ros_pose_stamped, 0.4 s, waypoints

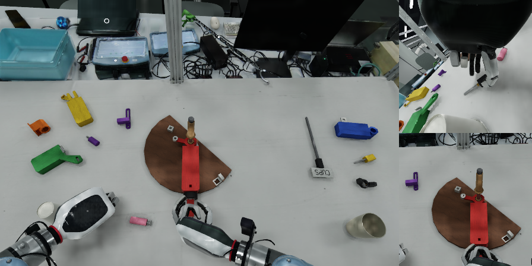R 347 -50 106, 75 0 -67, -1 100 0, 35, tips -29 111 191, -30 160 192, -52 159 185, -19 106 114, -62 116 85. L 364 263 41, -7 -7 -100, -69 72 0, 45, tips -66 -99 180, -64 -163 182, -84 -159 173, -37 -102 119, -79 -117 77. Camera 186 -29 844, 50 -7 -86, -6 -100 5
right_pose: {position: {x: 0.3472, y: -0.0502, z: 0.1058}, orientation: {x: -0.003, y: 0.912, z: 0.000, w: 0.409}}
right_gripper: {position: 0.0351}
right_thumb: {thumb_x: -0.0293, thumb_y: 0.1107, thumb_z: 0.1908}
right_index: {index_x: -0.0301, index_y: 0.1604, index_z: 0.1921}
right_middle: {middle_x: -0.0515, middle_y: 0.1593, middle_z: 0.1850}
right_ring: {ring_x: -0.0186, ring_y: 0.1061, ring_z: 0.1139}
right_little: {little_x: -0.0622, little_y: 0.1161, little_z: 0.0847}
left_pose: {position: {x: 0.3643, y: 0.2633, z: 0.0407}, orientation: {x: 0.374, y: -0.926, z: 0.020, w: 0.046}}
left_gripper: {position: 0.0447}
left_thumb: {thumb_x: -0.0657, thumb_y: -0.0987, thumb_z: 0.1797}
left_index: {index_x: -0.0642, index_y: -0.1630, index_z: 0.1821}
left_middle: {middle_x: -0.0837, middle_y: -0.1590, middle_z: 0.1729}
left_ring: {ring_x: -0.0370, ring_y: -0.1019, ring_z: 0.1191}
left_little: {little_x: -0.0795, little_y: -0.1170, little_z: 0.0769}

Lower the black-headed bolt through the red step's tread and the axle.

right_pose: {position: {x: 0.3473, y: -0.0502, z: 0.1056}, orientation: {x: -0.003, y: 0.912, z: 0.000, w: 0.409}}
right_gripper: {position: 0.0422}
right_thumb: {thumb_x: -0.0294, thumb_y: 0.1113, thumb_z: 0.1904}
right_index: {index_x: -0.0301, index_y: 0.1597, index_z: 0.1918}
right_middle: {middle_x: -0.0515, middle_y: 0.1592, middle_z: 0.1849}
right_ring: {ring_x: -0.0185, ring_y: 0.1061, ring_z: 0.1138}
left_pose: {position: {x: 0.3604, y: 0.2606, z: 0.0250}, orientation: {x: 0.373, y: -0.926, z: 0.020, w: 0.046}}
left_gripper: {position: 0.0423}
left_thumb: {thumb_x: -0.0657, thumb_y: -0.0985, thumb_z: 0.1798}
left_index: {index_x: -0.0642, index_y: -0.1632, index_z: 0.1822}
left_ring: {ring_x: -0.0368, ring_y: -0.1020, ring_z: 0.1189}
